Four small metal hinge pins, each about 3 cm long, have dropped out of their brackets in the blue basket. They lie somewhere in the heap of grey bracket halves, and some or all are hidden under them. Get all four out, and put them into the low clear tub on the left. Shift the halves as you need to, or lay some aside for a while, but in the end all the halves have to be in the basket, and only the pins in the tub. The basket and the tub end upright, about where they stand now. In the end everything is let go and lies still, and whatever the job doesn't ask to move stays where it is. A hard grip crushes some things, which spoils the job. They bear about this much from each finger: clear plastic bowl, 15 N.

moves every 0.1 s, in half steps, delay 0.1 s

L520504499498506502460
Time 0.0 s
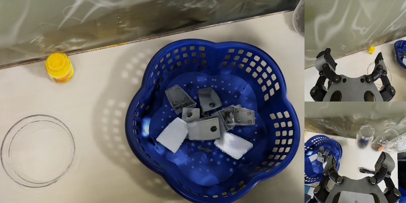C574 R585675332469558576592497540121e618689225 L415673308514529595599498486121e444700197

L538508500493510505460
L583516500486522510460
L617520499482530514475
L636522498480534513487
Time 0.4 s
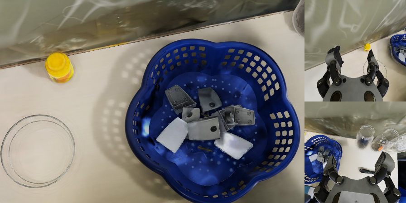C574 R585675332469558576592497540121e618689225 L426675308522537590597501475073e443699197

L640522498480536515500e449490507
L643520501480538515500e432484520
L642526496479538517500
L642524498480538515500
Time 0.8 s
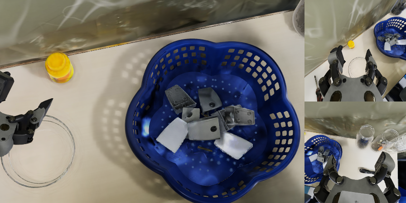C574 R585675332469558576592497540121e618689225 L455681307539553575587505451065e435697201

L641522500480538515500e462476583
L641518500480538515500e464468596
L638524498479538519500
L635520500482536516500
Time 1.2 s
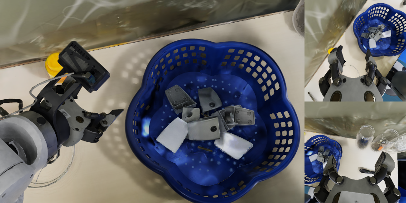C574 R585675332469558576592497540121e618689225 L483686307550569553571503430065e430692217

L629520501482534516500e490438614
L593516501486526512500e493446588
L556510504493516509500
L526504504495506503500
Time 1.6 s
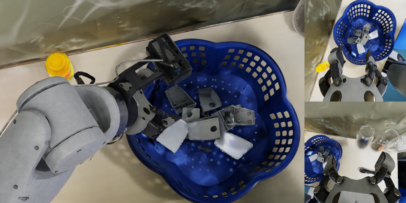C574 R585675332469558576592497540121e618689225 L506690307552578534555500416065e429683236

L512498500e496490512
Le491492505
hold
hold
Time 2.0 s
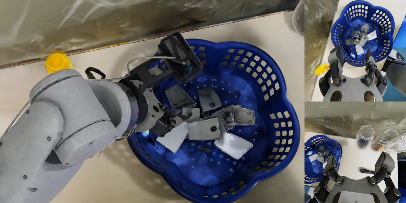C574 R585675332469558576592497540121e618689225 L508690307553579531553499415065e429682238

hold
L502504498501506506460
L507508495499512510460
L520516485497526518465e486456542
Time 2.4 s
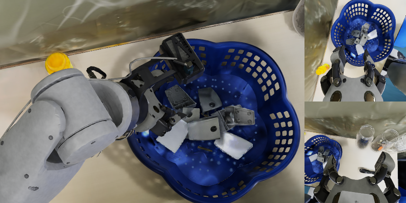C574 R585675332469558576592497540121e618689225 L508691307551580530551500414043e429680240

L529522480496538526483e485432560
L527528482495544532493
L529530480495546534500
L534530477497548534500e526408570
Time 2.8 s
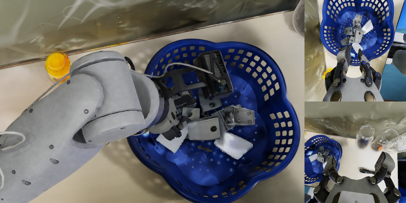C574 R585675332469558576592497540121e618689225 L514696302542590513524503403017e429668251

L531530478497548536500e541404567
L529528482497546534500
L529526482497542532500
L522518487497528522500e550438532
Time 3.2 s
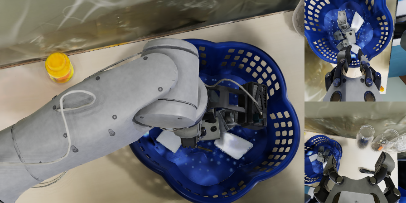C574 R585675332469558576592497540121e618689225 L521702297522598499489501401017e437653262

L513510494500518514500e533450521
L502504500501508508500
hold
hold
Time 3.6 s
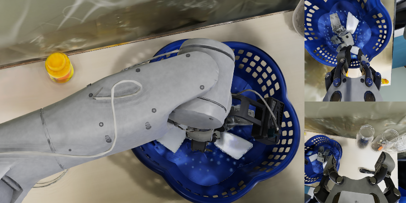C574 R585675332469558576592497540121e618689225 L523704296513599496479499402017e444645266

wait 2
L503514494
L505530491
L509564479
L513588469498498500500e505514497
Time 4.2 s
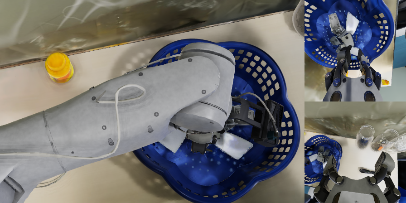C574 R585675332469558576592497540121e618689225 L524708296512599497478500402017e444646266

L508590473e504506499
L495576491
L499552508
L504538513
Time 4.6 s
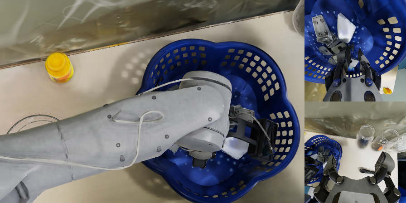C574 R585675332469558576592497540121e618689225 L525724293513599497479499402017e446649265

L504526513e514494504
L501524504e508492503
L497510504
L496508499
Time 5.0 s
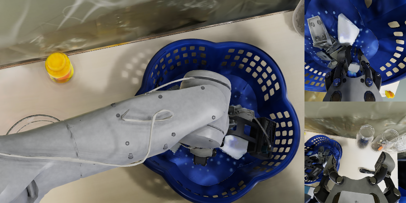C574 R585675332469558576592497540121e618689225 L526728294513599496479499402016e448649266

L496508499
L496508499
L496506499
L496506499
L496508499
L496508499
L496506499
L494506499
L496508499
L496508499
L494506499
L494506499500498502484
L496508499500500502484
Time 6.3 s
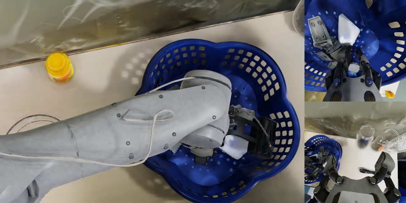C574 R585675332469558576592497540121e618689225 L526728295513599496479499402011e448649266

L496506497500500500493
L498506498
L496506497
L496506497
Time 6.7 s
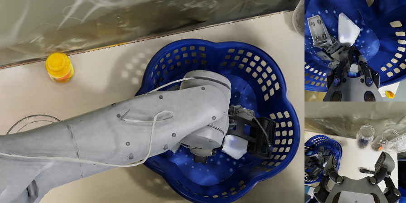C574 R585675332469558576592497540121e618689225 L526728295513599497479499402001e448649266

L498504498
L498504498
L498486498
L496466497
L490424503
L481392505
L485406508
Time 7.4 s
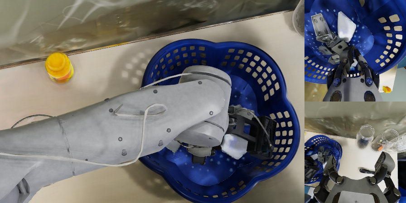C574 R585675332469558576592497540121e618689225 L524719293512599495479497402001e445645266

L491436509e485436508
L495470503e493452505
L493486509
L498496502
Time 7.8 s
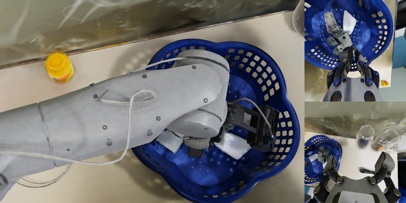C574 R585675332469558576592497540121e618689225 L522708294513599496479499402001e442635268

L500496502
L502496502
L502496502
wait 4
L482492499500498500499
L464486499500494500499
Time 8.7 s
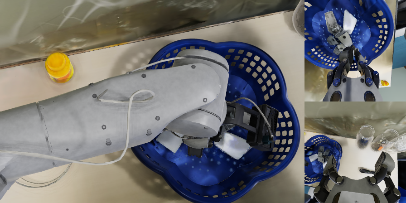C574 R585675332469558576592497540121e618689225 L522708294513599496479499402001e440634267

L421476503500490500499
L389468500500488500499e403456470
L366476503502486502499e389456456
L359490500502486502499
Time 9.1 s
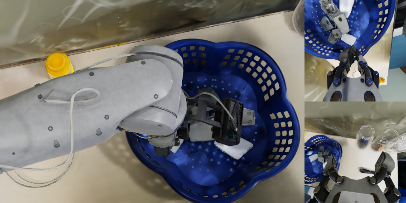C574 R585675332469558576592497540121e618689225 L505703294514599497487499401001e426630262

L357500497500488500499
L357502497500488500499
L357500497500488502499
L357502497500488502499
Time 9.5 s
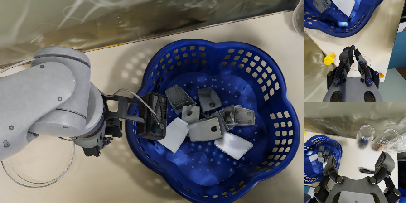C574 R585675332469558576592497540121e618689225 L476702293514599498495499400001e405627249

L367512499500488500499
L375524496500486500499
L420560494498492502499
L460588494
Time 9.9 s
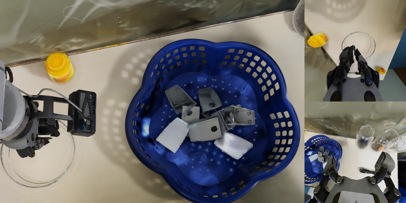C574 R585675332469558576592497540121e618689225 L451705294513599501503500400001e394628235

L492590489
L497580490
L501562494
L499550494
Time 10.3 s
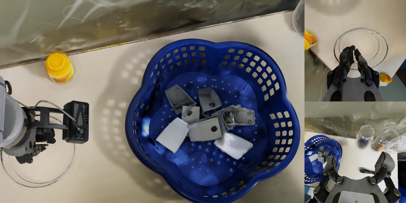C574 R585675332469558576592497540121e618689225 L448721294513599500503500400001e394634234

L501526496
L501512494
L500504498
L500504498
